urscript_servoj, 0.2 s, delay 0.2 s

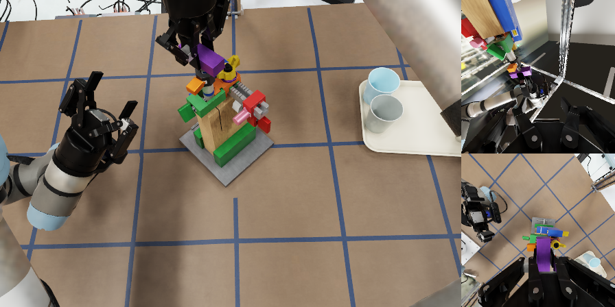R joints 116 -63 53 281 -91 339, 557 38 354, -2 -1 -100, 74 -68 -1, 29. L joints -73 -134 -114 -229 44 139, 514 184 340, 52 -60 61, 65 74 17, 76. Camera 170 -22 809, 41 3 -91, -2 -100 -4
servoj([2.0272, -1.0962, 0.9296, 4.8961, -1.5845, 5.9099]) # right
rq_move(170) # right
servoj([-1.2799, -2.3355, -1.9955, -4.0052, 0.7730, 2.4333]) # left
rq_move(34) # left

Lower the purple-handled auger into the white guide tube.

servoj([2.0272, -1.0960, 0.9285, 4.8970, -1.5845, 5.9103]) # right
rq_move(105) # right
